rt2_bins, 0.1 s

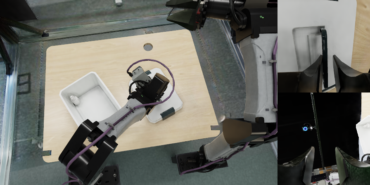R 412 -112 446, 52 83 -21, -14 -16 -98, 42. L 324 -83 57, 62 -20 -76, 30 -83 46, 19. Camera 50 35 826, 34 -5 -94, -15 -99 0

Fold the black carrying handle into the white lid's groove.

0 128 128 128 128 128 128 133 126 132 136 128 128 127 180
